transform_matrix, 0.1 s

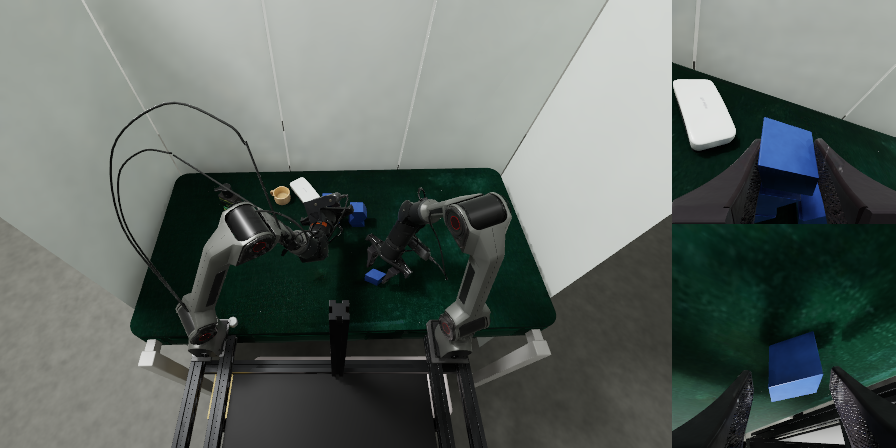R 193 -137 42, -28 33 -90, -77 -64 1, 60. L 387 7 129, 95 -14 -29, -1 -91 41, 38. Camera -242 -12 941, 56 0 -83, 0 -100 0
right matrix: 0.569 -0.772 -0.284 0.193 -0.698 -0.636 0.328 -0.137 -0.434 0.011 -0.901 0.042; gripper: 0.060
left matrix: 0.325 -0.006 0.946 0.387 0.389 -0.911 -0.140 0.007 0.862 0.413 -0.294 0.129; gripper: 0.038

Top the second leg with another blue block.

right matrix: 0.570 -0.774 -0.275 0.189 -0.702 -0.633 0.326 -0.136 -0.427 0.007 -0.904 0.025; gripper: 0.052
left matrix: 0.336 0.002 0.942 0.389 0.386 -0.912 -0.136 0.008 0.859 0.410 -0.307 0.116; gripper: 0.027
